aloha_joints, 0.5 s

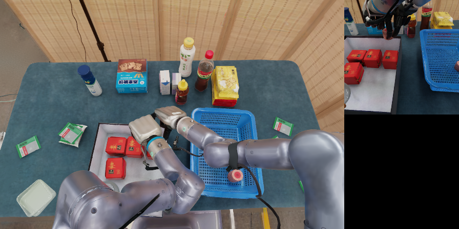R joints 91 -68 1 -96 -9 29 -9, 441 -12 156, -34 63 -70, 93 35 -13, 51, tips -20 86 120, -36 130 136, -34 80 85, -48 80 71, -62 79 58. L joints -126 -96 -12 -71 -70 81 53, 433 8 155, 5 -12 -99, 94 33 1, 39, tips -7 89 121, 8 125 142, 19 78 94, 34 77 79, 51 79 68. Camera 199 -22 831, 41 -7 -91, -12 -99 2
[-2.191, -1.681, -0.213, -1.237, -1.229, 1.413, 0.928, 0.38, -0.007, 0.089, 0.121, 0.008, 0.125, 0.142, 0.019, 0.078, 0.094, 0.034, 0.077, 0.079, 0.051, 0.079, 0.068, 1.582, -1.184, 0.009, -1.677, -0.159, 0.500, -0.149, 0.50, -0.020, 0.086, 0.120, -0.036, 0.130, 0.136, -0.034, 0.080, 0.085, -0.048, 0.080, 0.071, -0.062, 0.079, 0.058]

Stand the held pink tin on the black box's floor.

[-2.134, -1.629, -0.193, -1.395, -1.206, 1.451, 0.821, 0.00, -0.007, 0.089, 0.121, 0.008, 0.125, 0.142, 0.019, 0.078, 0.094, 0.034, 0.077, 0.079, 0.051, 0.079, 0.068, 1.304, -1.019, 0.209, -1.635, -0.479, 0.213, -0.133, 0.56, -0.020, 0.087, 0.120, -0.036, 0.130, 0.136, -0.034, 0.080, 0.085, -0.048, 0.080, 0.071, -0.062, 0.079, 0.058]
